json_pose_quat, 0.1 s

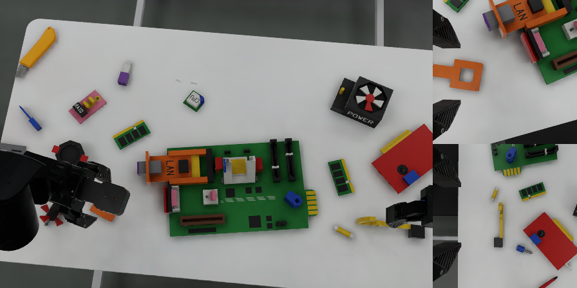R 311 -289 257, 0 0 -100, 1 -100 0, 77. L 331 305 78, 5 -15 -99, -97 23 -9, 73. Camera 128 38 1158, 31 3 -95, 10 -99 0
{"right": {"position": [0.311, -0.289, 0.257], "rotation": [0.002, -1.000, -0.003, 0.001], "gripper": 0.077}, "left": {"position": [0.331, 0.305, 0.078], "rotation": [0.025, 0.614, -0.785, 0.074], "gripper": 0.073}}

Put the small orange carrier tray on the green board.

{"right": {"rotation": [0.002, -1.000, -0.004, 0.001]}, "left": {"position": [0.333, 0.303, 0.068], "rotation": [0.006, 0.571, -0.820, 0.020], "gripper": 0.072}}
